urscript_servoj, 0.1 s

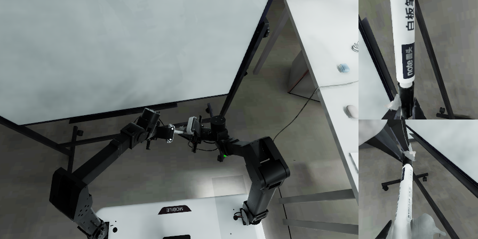R joints 14 110 44 40 -54 -22, 364 -59 64, 29 92 -28, 95 -30 -1, 15. L joints -35 108 81 -34 -9 76, 395 61 73, 46 -15 -87, -83 26 -49, 13. Camera 41 -33 865, 44 -3 -90, -9 -100 -2
servoj([0.2524, 1.9217, 0.7715, 0.6957, -0.9392, -0.3792]) # right
rq_move(211) # right
servoj([-0.6051, 1.8815, 1.4096, -0.5859, -0.1622, 1.3192]) # left
rq_move(217) # left

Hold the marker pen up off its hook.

servoj([0.2495, 1.9210, 0.7706, 0.6966, -0.9432, -0.3792]) # right
rq_move(255) # right
servoj([-0.6261, 1.8959, 1.4306, -0.5992, -0.1739, 1.2976]) # left
rq_move(255) # left
